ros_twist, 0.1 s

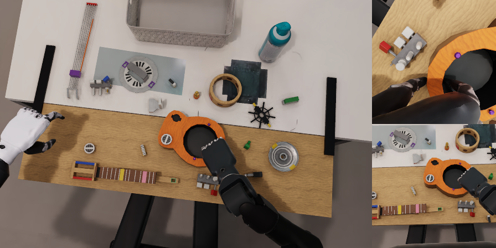R 403 -101 41, 0 0 -100, 75 66 0, 23, tips -17 95 167, -16 143 177, -33 104 137, -39 104 115, -53 104 115. L 406 333 175, 5 -52 -85, 91 -33 26, 60, tips 41 96 150, 42 176 145, 50 116 106, 63 116 91, 86 113 82. Camera 297 -33 1038, 20 3 -98, 14 -99 0

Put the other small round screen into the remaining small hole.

right_twist: {linear: {x: 0.032, y: -0.012, z: 0.001}, angular: {x: 0.00, y: -0.02, z: 0.38}}
right_gripper: {position: 0.000}
right_thumb: {thumb_x: 0.000, thumb_y: 0.000, thumb_z: 0.000}
right_index: {index_x: 0.000, index_y: 0.000, index_z: 0.000}
right_middle: {middle_x: 0.000, middle_y: 0.000, middle_z: 0.000}
right_ring: {ring_x: 0.000, ring_y: 0.000, ring_z: 0.000}
right_little: {little_x: 0.000, little_y: 0.000, little_z: 0.000}
left_twist: {linear: {x: 0.000, y: 0.000, z: 0.000}, angular: {x: 0.00, y: 0.00, z: 0.00}}
left_gripper: {position: 0.060}
left_thumb: {thumb_x: 0.000, thumb_y: 0.000, thumb_z: 0.000}
left_index: {index_x: 0.000, index_y: 0.000, index_z: 0.000}
left_middle: {middle_x: 0.000, middle_y: 0.000, middle_z: 0.000}
left_ring: {ring_x: 0.000, ring_y: 0.000, ring_z: 0.000}
left_little: {little_x: 0.000, little_y: 0.000, little_z: 0.000}
